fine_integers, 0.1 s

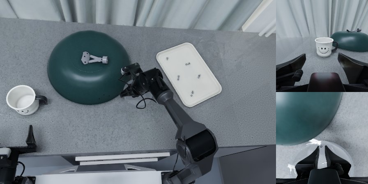R 359 -130 27, 21 9 -97, 41 -91 0, 16. L 184 300 69, 99 3 -12, 3 -100 -2, 100. Camera -4 4 847, 40 -17 -90, -4 -99 16
35890,-13035,2745,-30054,-6359,-3535,1615,18444,30046,6855,-23200,-184,-20661,9980

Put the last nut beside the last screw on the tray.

35869,-12856,2660,-30061,-6259,-3463,1526,18445,30034,6868,-23202,-186,-20662,9980
